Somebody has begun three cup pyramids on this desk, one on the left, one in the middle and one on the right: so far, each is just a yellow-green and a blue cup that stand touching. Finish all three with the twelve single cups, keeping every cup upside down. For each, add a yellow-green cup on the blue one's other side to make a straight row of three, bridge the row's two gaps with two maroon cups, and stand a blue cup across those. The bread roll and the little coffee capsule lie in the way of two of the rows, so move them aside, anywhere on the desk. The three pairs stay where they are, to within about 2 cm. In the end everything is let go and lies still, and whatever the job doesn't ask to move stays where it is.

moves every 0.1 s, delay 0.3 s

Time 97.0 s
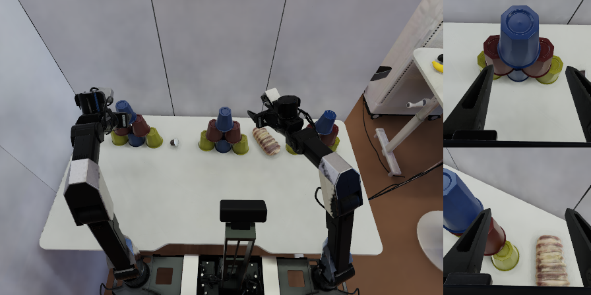C556 R537679410458539582589500546071 L417680400501562578600500499072

hold
hold
hold
hold
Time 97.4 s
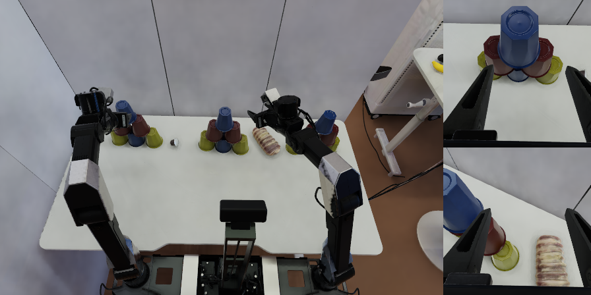C556 R537679410458539582589500546071 L417679400501562579600500499072

hold
hold
hold
hold
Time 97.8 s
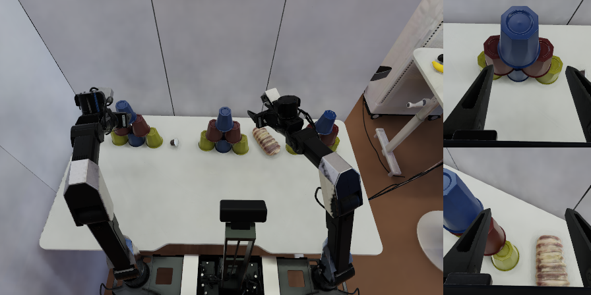C556 R537679410458539582589500546071 L417679400501562579600500499072

hold
hold
hold
hold
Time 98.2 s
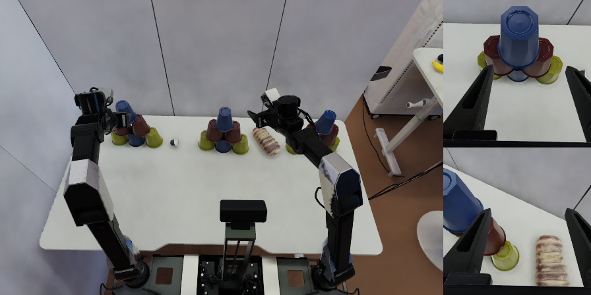C556 R537679410458539582589500546071 L417679400501562579600500499072

hold
hold
hold
hold
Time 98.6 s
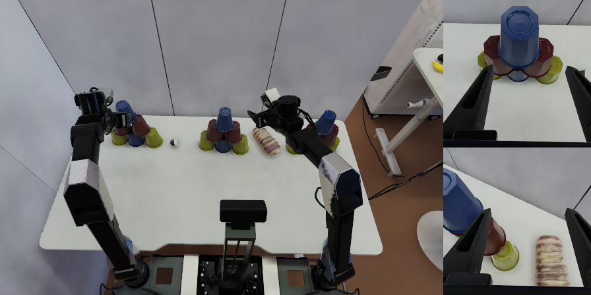C556 R537679410458539582589500546071 L417679400501562579600500499072

done
